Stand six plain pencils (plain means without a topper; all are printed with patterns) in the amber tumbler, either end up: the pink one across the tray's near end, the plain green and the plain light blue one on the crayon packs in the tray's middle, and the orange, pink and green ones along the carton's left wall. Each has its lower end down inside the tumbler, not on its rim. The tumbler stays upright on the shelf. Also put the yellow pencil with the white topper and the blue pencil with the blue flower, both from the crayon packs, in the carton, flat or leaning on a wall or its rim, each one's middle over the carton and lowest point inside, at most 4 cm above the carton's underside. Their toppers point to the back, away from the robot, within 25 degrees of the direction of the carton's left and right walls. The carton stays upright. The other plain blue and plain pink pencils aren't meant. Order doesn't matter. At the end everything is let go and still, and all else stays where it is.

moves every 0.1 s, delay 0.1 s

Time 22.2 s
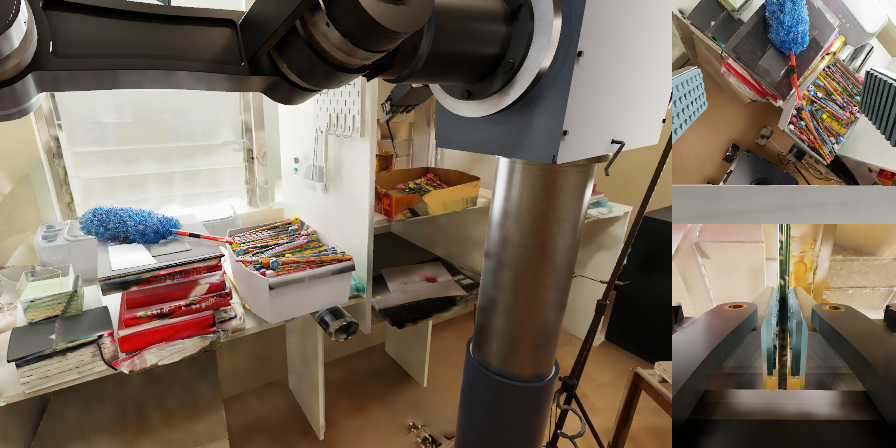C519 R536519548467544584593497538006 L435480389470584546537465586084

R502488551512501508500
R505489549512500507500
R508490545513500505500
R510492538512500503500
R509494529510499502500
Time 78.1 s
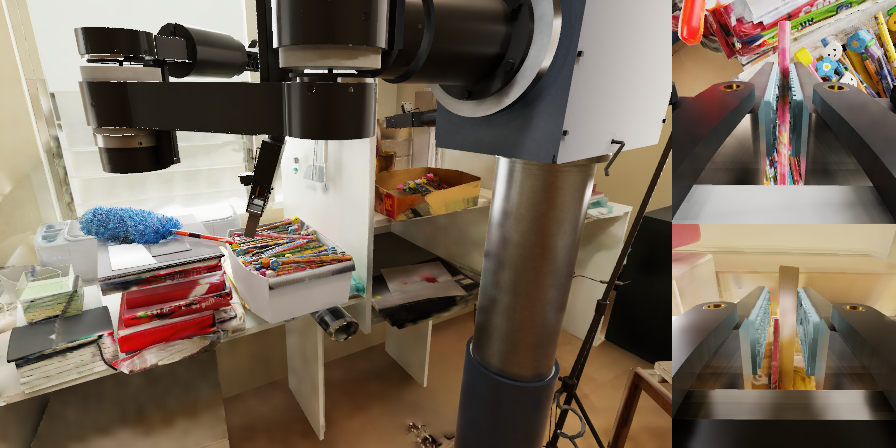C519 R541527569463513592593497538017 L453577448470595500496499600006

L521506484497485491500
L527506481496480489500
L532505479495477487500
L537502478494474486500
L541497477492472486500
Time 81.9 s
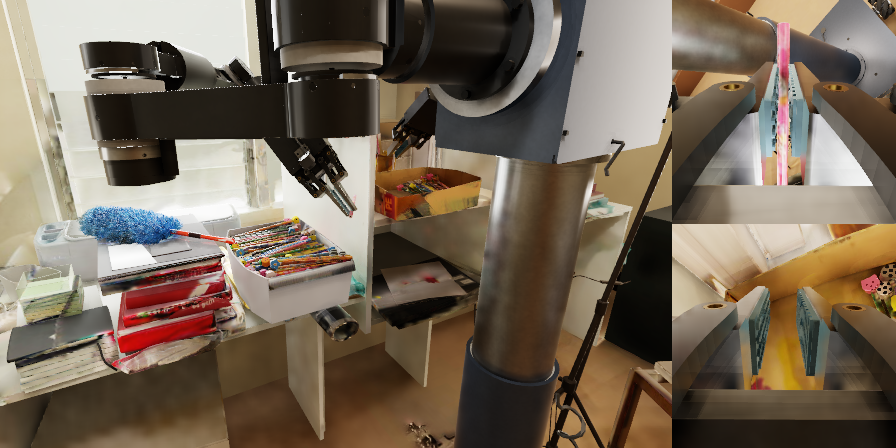C519 R540544519456571556590534528017 L507557425560572465424565504006

R512503449485499498500
R513502453487500498500
R513502458488500498500
R512501463490500498500
R510500470492500498500
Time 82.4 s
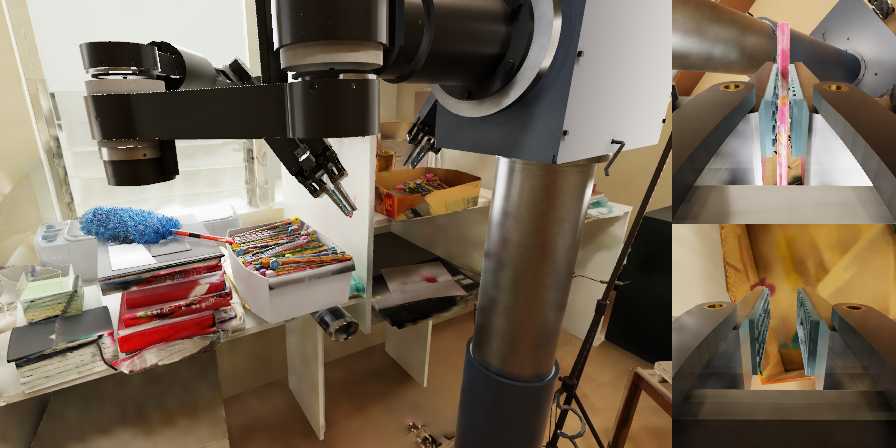C519 R547546492459585534591537518017 L507557425560572465424565504006

R508500479495500499500
R504500488497500499500
R501499495
R500499499
hold
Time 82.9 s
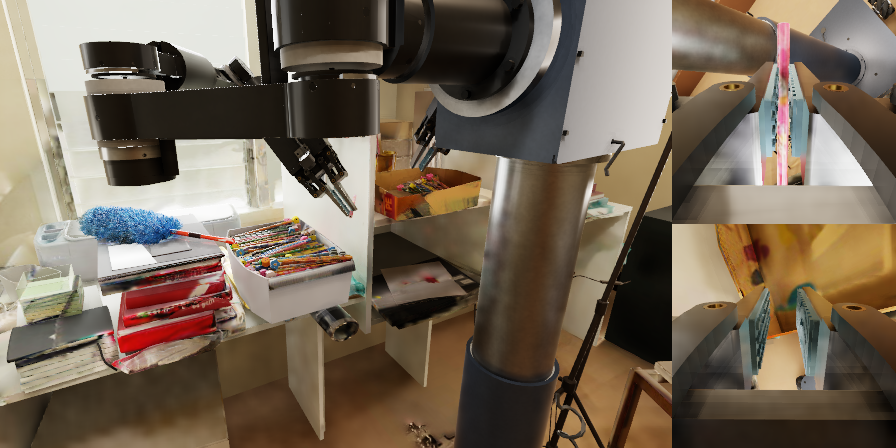C519 R549546486460587529592536516017 L507557425560572465424565504006

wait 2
R491503494498500503500
R469508478492501509500
R446513457484502515500
R434514440479502517500
R436511432476501517500
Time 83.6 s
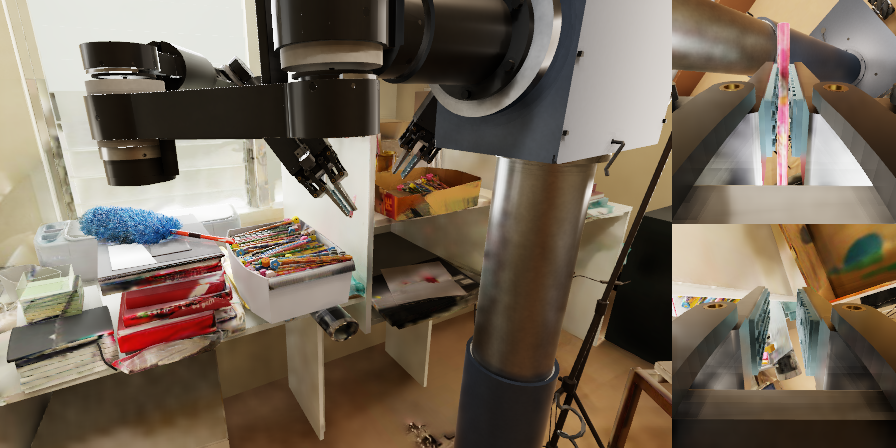C519 R530550470444582513583556504017 L507557425560572465424565504006

R448505437478500514500
R469501458486500509500
R489501482495500503500
R498501496
hold
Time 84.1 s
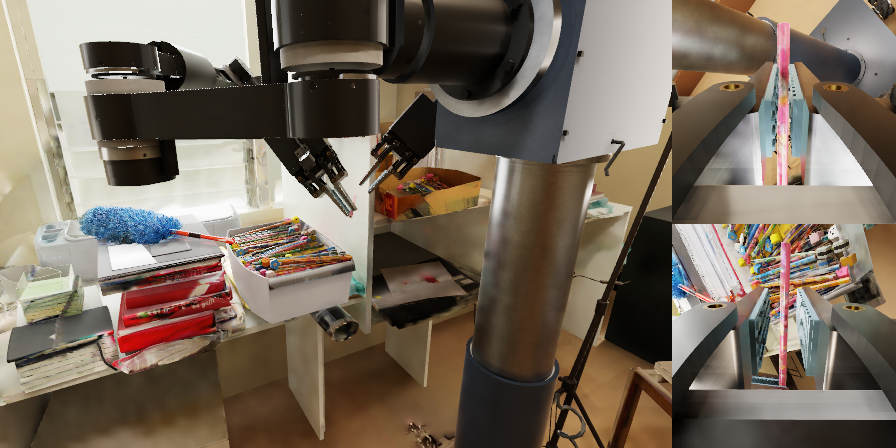C519 R515551452433574496574566491017 L507557425560572465424565504006

hold
hold
R497504500
R494508500
R492509499
R492509499499500500500
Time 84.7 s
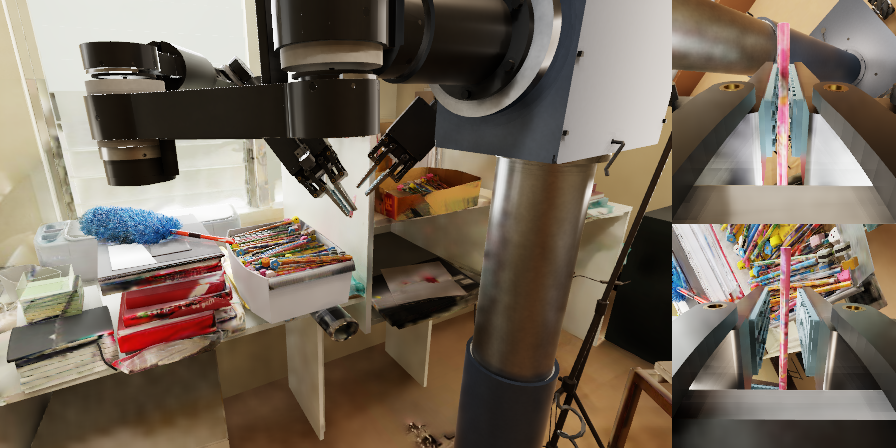C519 R513553452433575497574566491017 L507557425560572465424565504006

R493509499
R493509499
R492510499
R492510499499500500500
R496506499499500500495
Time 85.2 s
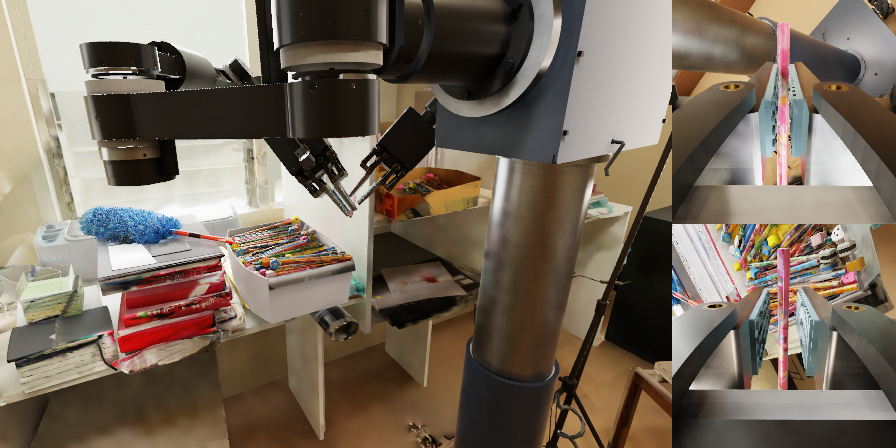C519 R509558452434575496575566490017 L507557425560572465424565504006

R499501499500500500495
R500500499500500500494
R500500500500500500495
R500500500500500500495
R500500500500500500495
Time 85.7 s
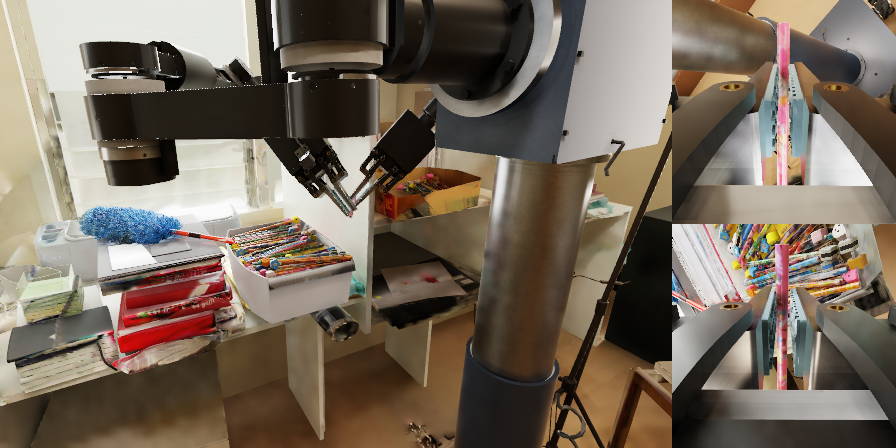C519 R509559452433575496575566489007 L507557425560572465424565504006

R500500500500500500495
R500500500500500500495
R500500500500500500495
R500500500500500500507
hold
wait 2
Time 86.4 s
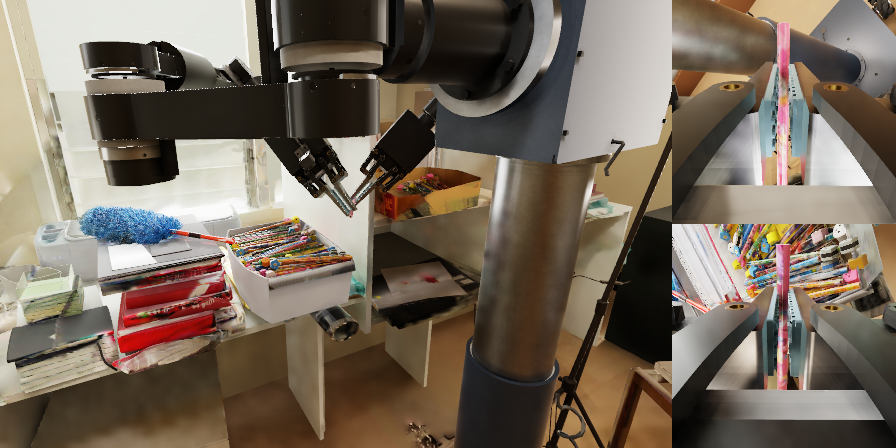C519 R509559452433575496574566490005 L507556425560572465424565504006

L499500500500500500514
L500500500500500500507
L500500500500500500505
hold
hold
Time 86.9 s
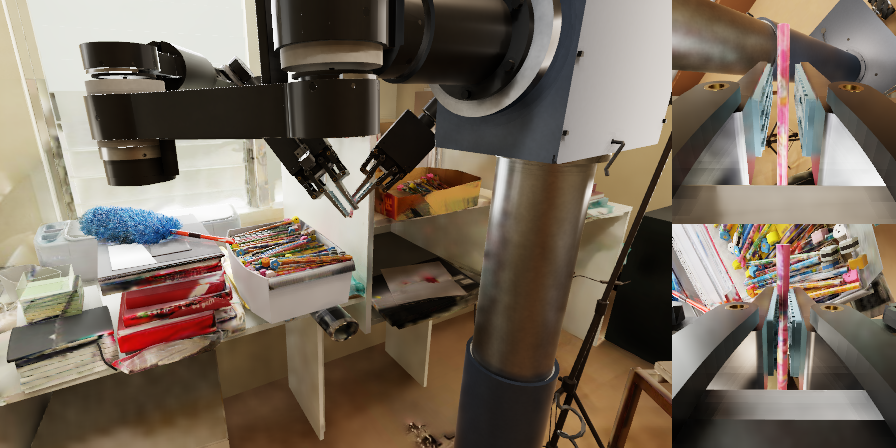C519 R509559452433575496574566490005 L507556425560572465424565504013

hold
L497497502
L494493504
L495494503
L496495502
L495494503
L495494503
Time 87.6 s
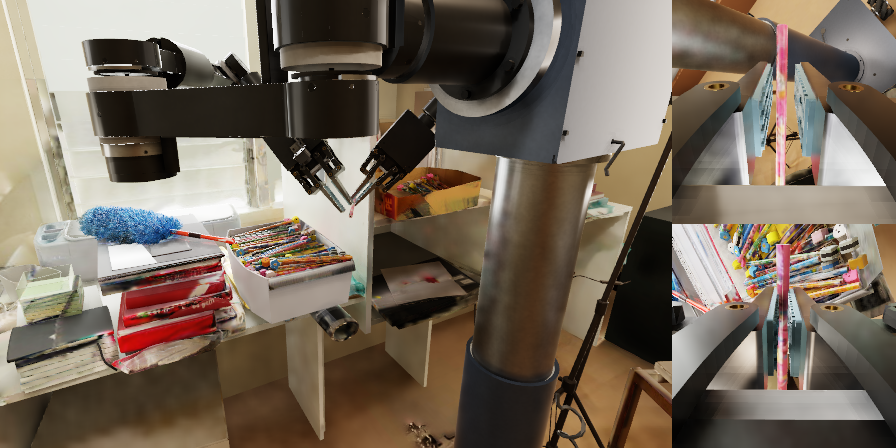C519 R509559452433575496574566490005 L505554426560572465424565503013

R501495500 L495493499
R503490500 L493492495
R504487500 L492492493
R504487501 L492492493
R504487501 L492491493
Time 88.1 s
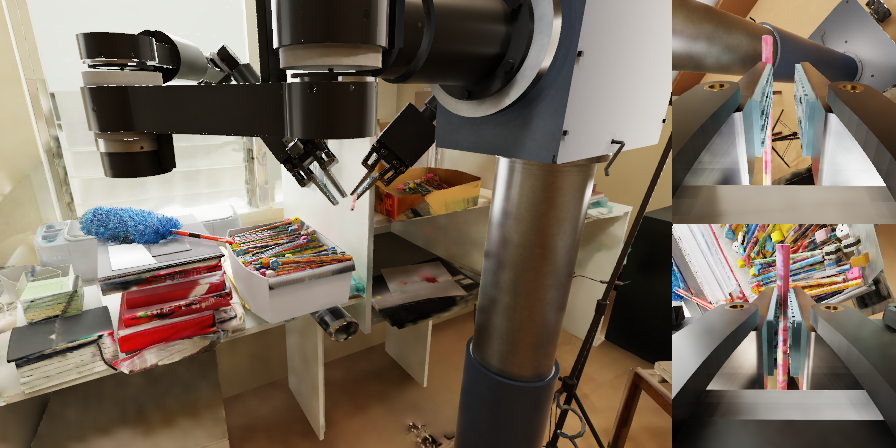C519 R510554451433574496574566489005 L501550424560572465424565503013

R504487501 L493491494
R502492501 L496495497
R501498501 L498499499
R500500500
hold
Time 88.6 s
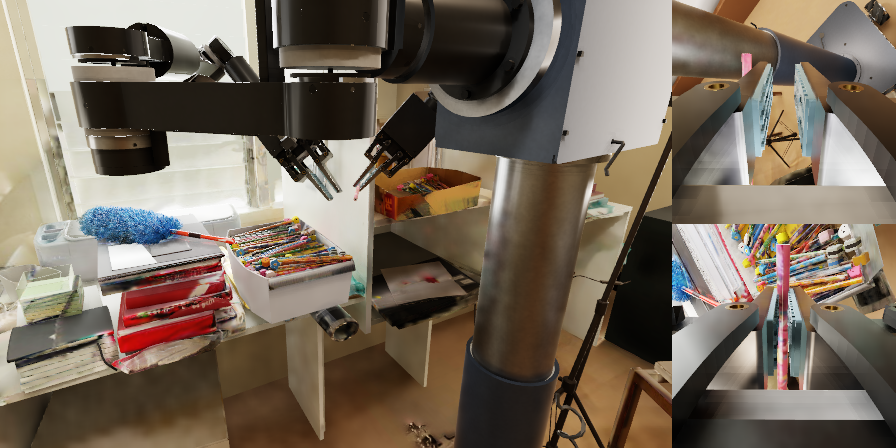C519 R511551452433574496574566489005 L499547423560572465424565503013

hold
R502497503
R508488511503500499500
R515476519505500497500
R521464523507500496500
R526456522507500496500
R530452516507499496500
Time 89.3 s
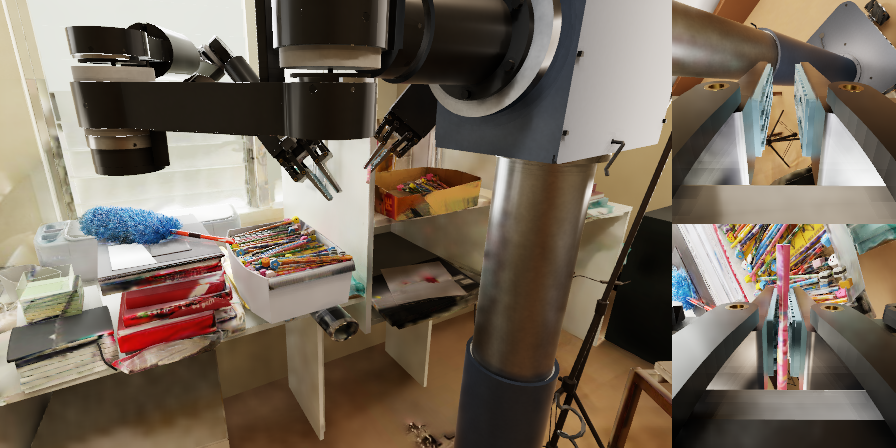C519 R520537460438578502578562495005 L499547423560572465424565503013

R532453509506499496500
R530458502505499497500
R525466498504498498500
R515479497
R506492499
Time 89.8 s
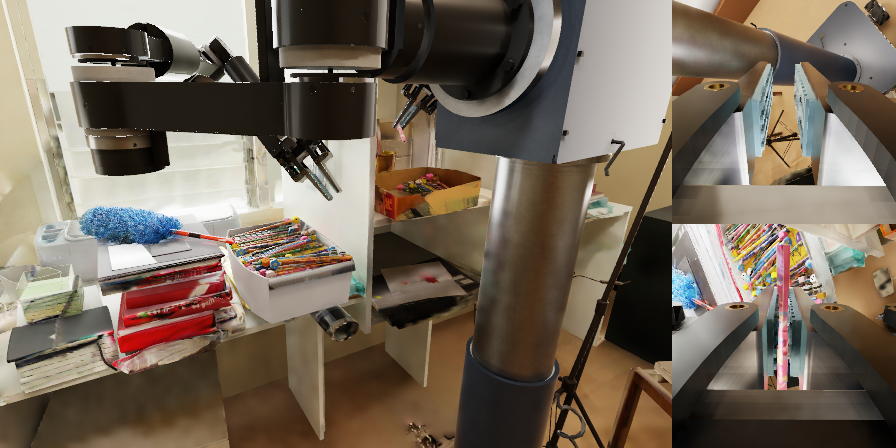C519 R533518461442581507581558502005 L499547423560572465424565503013

R501498500
hold
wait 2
R500502504502500499500
R500505515506499498500
R499510529511498497500
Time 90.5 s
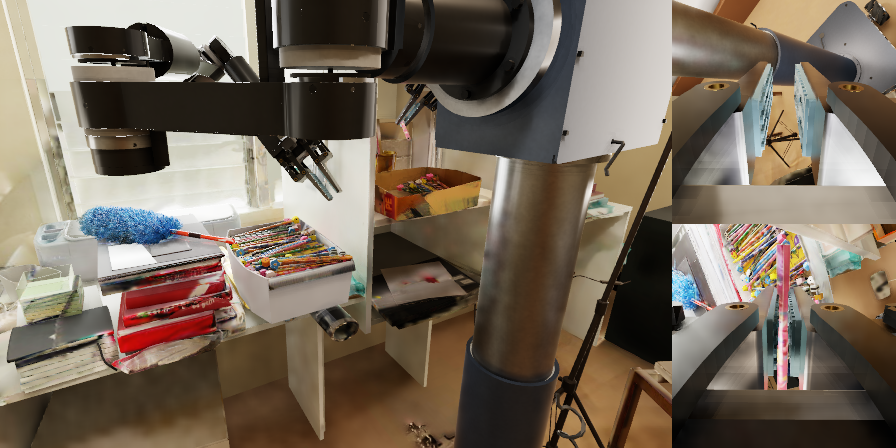C519 R534519463442581509582557504005 L499547423560572465424565503013

R498514542515497496500
R499516552519497494500
R500515560522497493500
R501512564524497491500
R503509567525498490500
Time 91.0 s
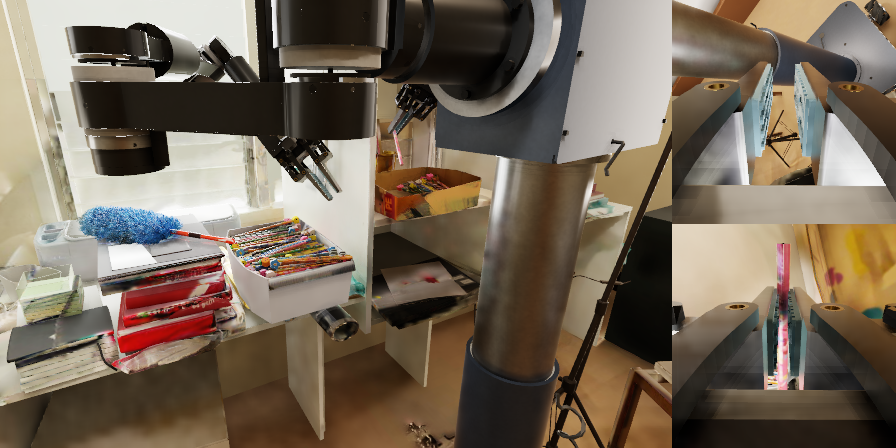C519 R534526492451579537587540529005 L499547423560572465424565503013

R504506566525498489500
R506502562524499489500
R507498556523500489500
R507495549521500490500
R507494541517501491500
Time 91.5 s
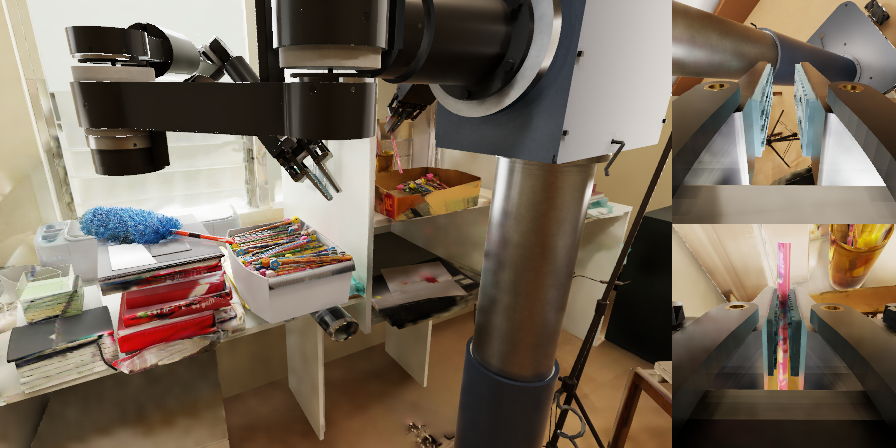C519 R537526524465564568591506541005 L499547423560572465424565503013

R507494532514501492500
R505495522510501494500
R503497512506501497500
R501499504
hold
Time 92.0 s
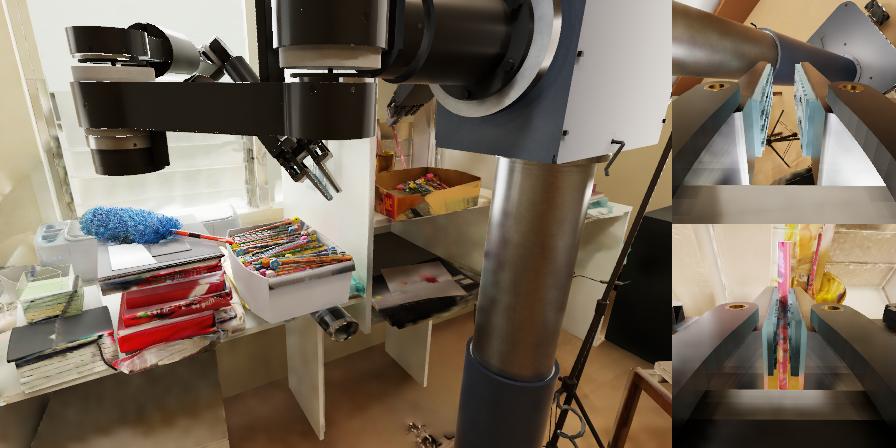C519 R539523534472555578592492539005 L499547423560572465424565503013

hold
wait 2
R498498507501500501500
R494493525503500505500
R491487548506500509500
R494482566510501511500
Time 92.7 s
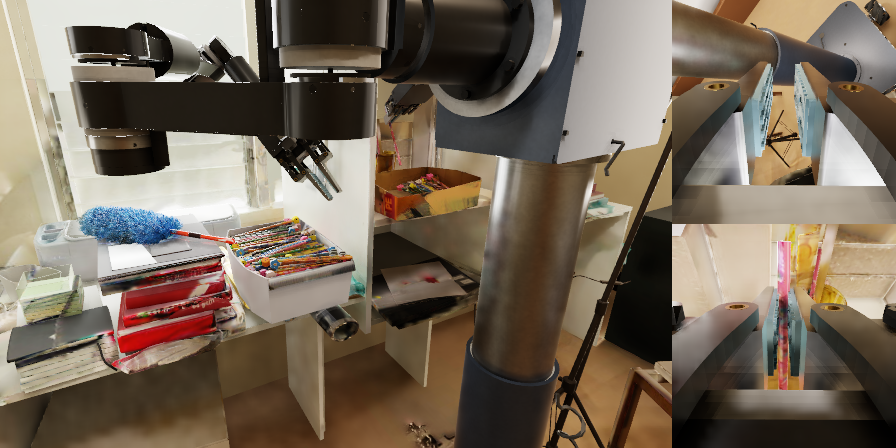C519 R536520544468549581592496539005 L499547423560572465424565503013

R501480574512501510500
R509481574514501508500
R514483567514501505500
R515488551511500502500
R511493531507500501500
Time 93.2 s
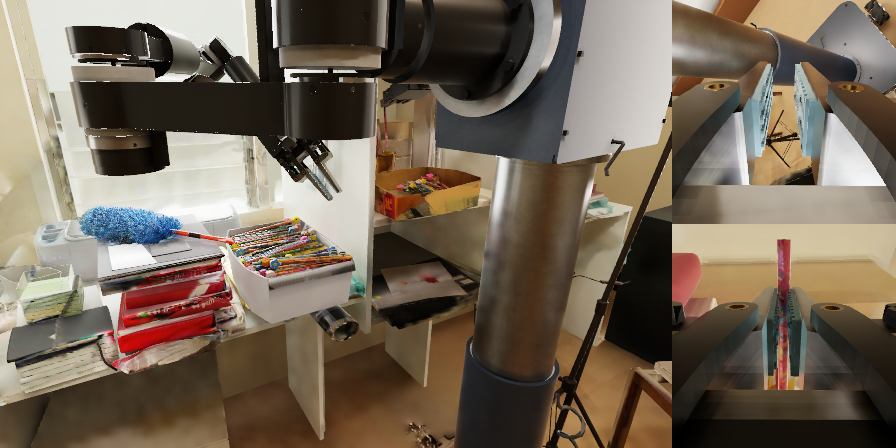C519 R539511576464526589592499538005 L499547423560572465424565503013

R506498512
hold
hold
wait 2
R500506500
R500511500
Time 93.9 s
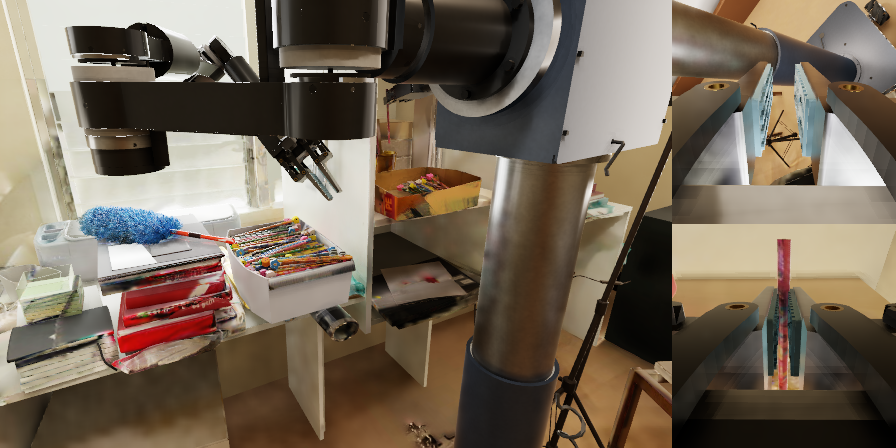C519 R542510582464522591593497538005 L499547423560572465424565503013

R500513499
R500514499
R500514499
R500514499
R500514500
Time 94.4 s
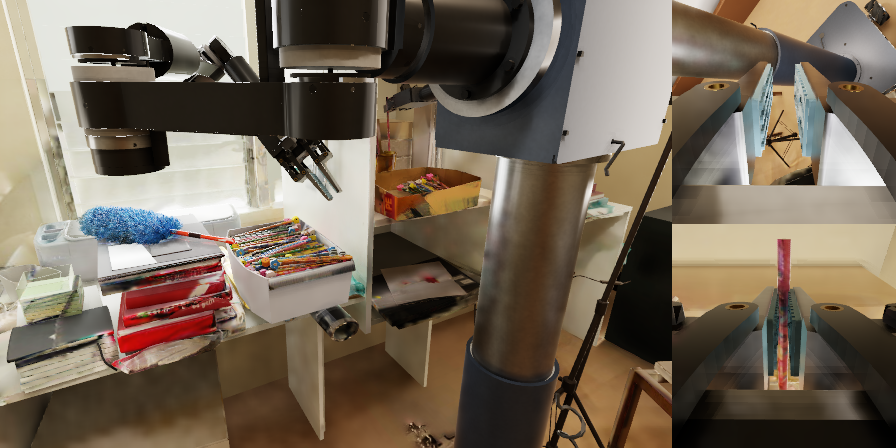C519 R542517582464522591593497537005 L499547423560572465424565503013

R500514499
R500514499
R500513500
R500514500
R500514499
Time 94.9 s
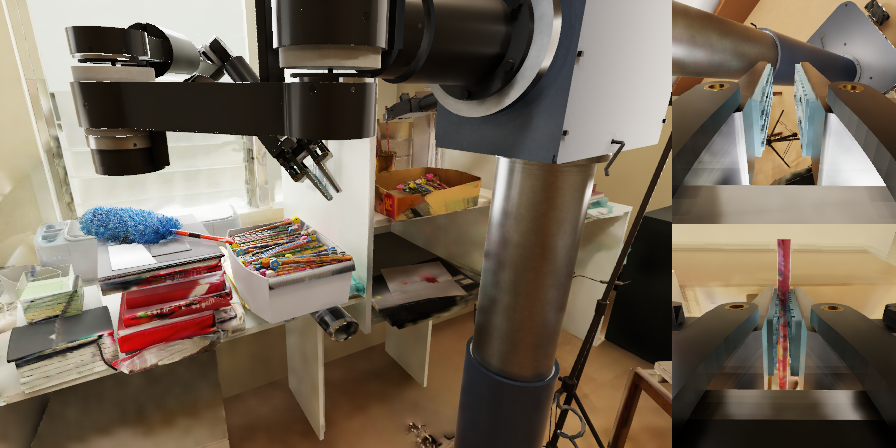C519 R542524581464522591593497538005 L499547423560572465424565503013

R500514499
R500514499
R500514499
R500513499
R500513500
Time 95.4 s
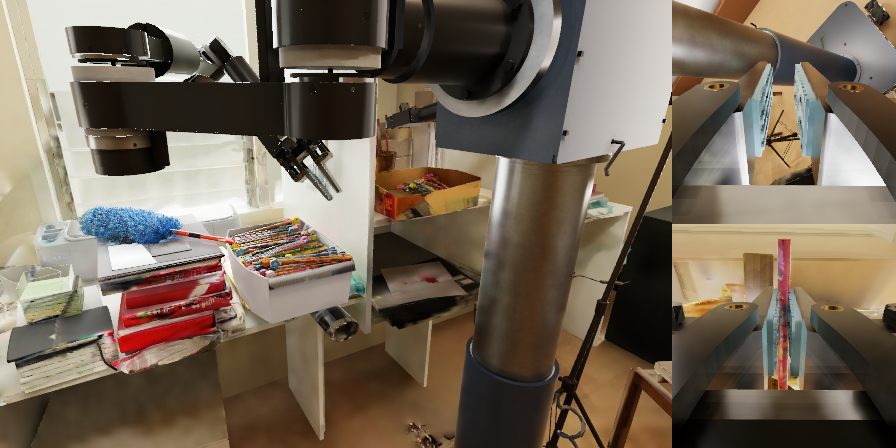C519 R542531581464522591593497538005 L499547423560572465424565503013

R500514500
R500514499
R500513499
R500509499
R500503500500500500519
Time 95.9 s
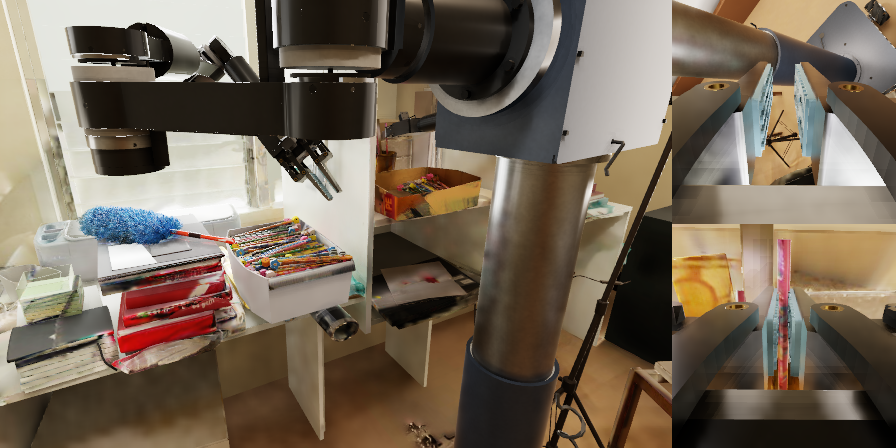C519 R542537581464522590593497538005 L499547423560572465424565503013

R500500500500500500519
R500500500500500500516
R500500500500500500505
hold
hold
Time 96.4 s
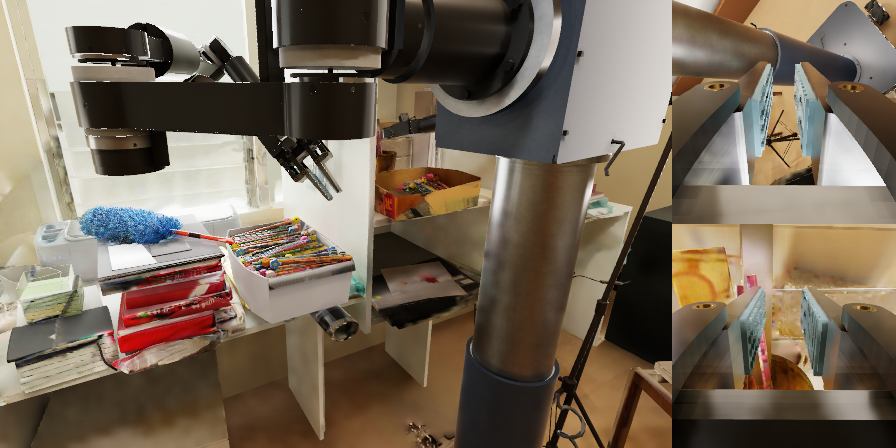C519 R542537581464522591593497538022 L499547423560572465424565503013

hold
R502497496
R504493492
R505491491
R505491492
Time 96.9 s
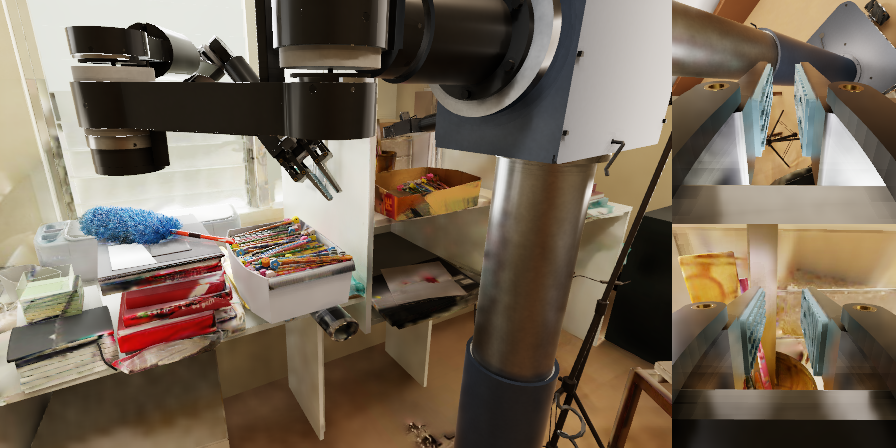C519 R543536578463522590592498538022 L499547423560572465424565503013

R504491493500500500495
R504490493500500500495
R504489494500500500495
R503489494
R502493496
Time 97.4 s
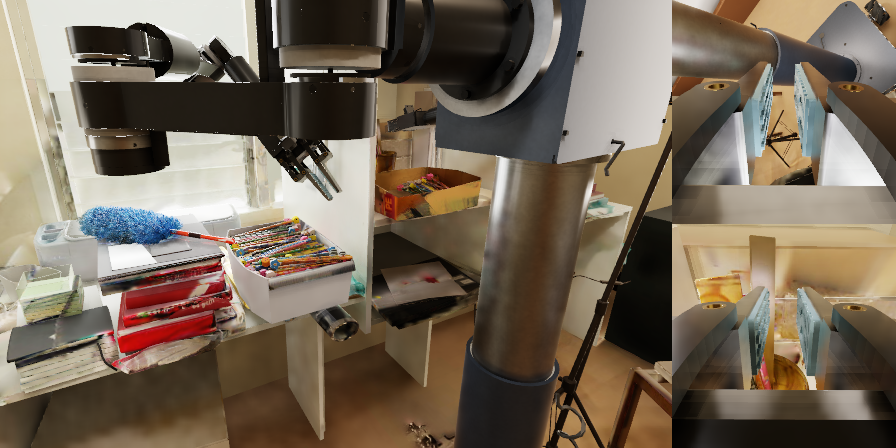C519 R544531575463522590592498538017 L499547423560572465424565503013

R501498499
hold
hold
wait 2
L500506506502502501500
L497523521509506505500
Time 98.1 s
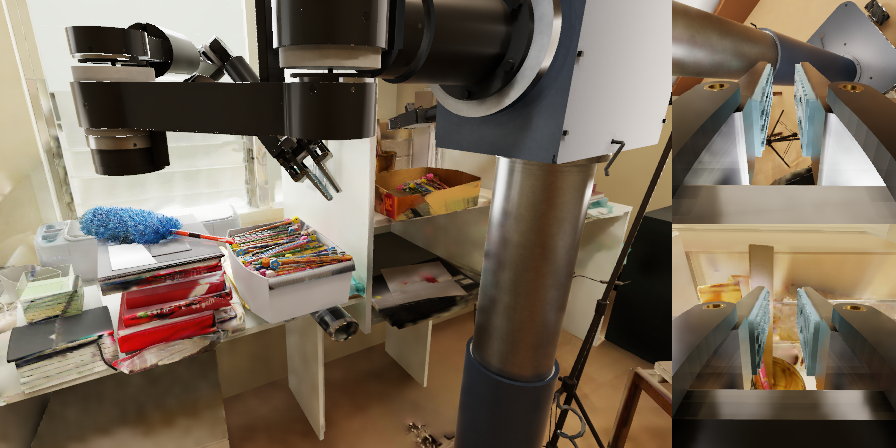C519 R545530574463522590592498538017 L499548423560572465424565504013

L493543541516511510500
L488556558521516514500
L485559569525522518500
L483555576526527520500
L484545577524529520500
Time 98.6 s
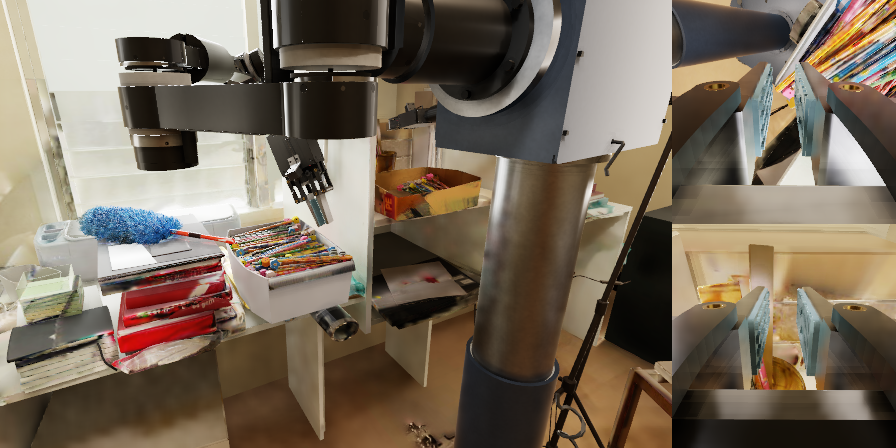C519 R545530574463522590592498538017 L493572450532593481420537548013

L488532570521527518500
L492520556516522514500
L496510535509514509500
L500503514503505504500
L501500503
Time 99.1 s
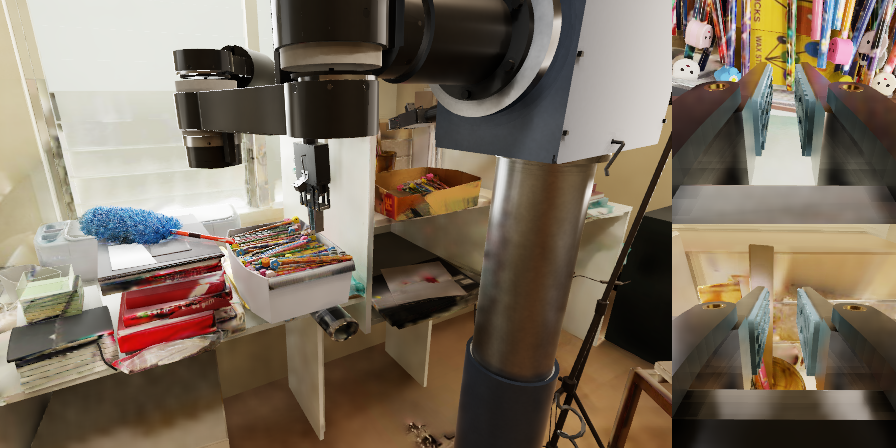C519 R545530574463522590592498538017 L488585478504600503441500581013

L500500500
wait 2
L500505501
L499510501
L499513501
L500513501
